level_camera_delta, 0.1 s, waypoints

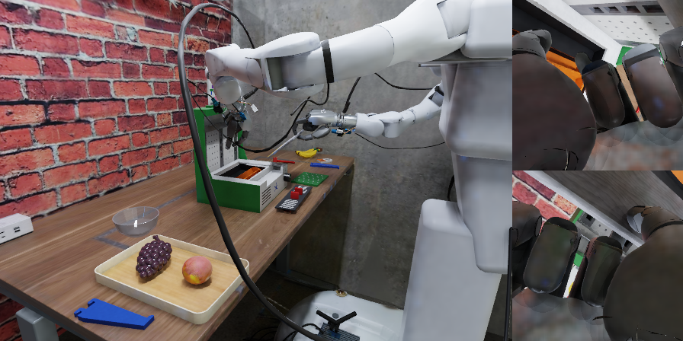R 156 208 1173, -76 64 12, 60 76 -26, 5, tips -13 -149 241, -13 -161 242, -3 -137 150, 18 -140 143, 34 -152 127. L -89 218 1045, -49 82 30, 41 -8 91, 28, tips -45 147 237, -45 184 237, -19 146 142, 0 150 132, 19 159 122. Camera 418, 0 28 96, 100 0 0

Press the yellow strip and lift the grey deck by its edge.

R513496527500501502495t500500500i500500500 L500500500500500500501t500500500i500500500
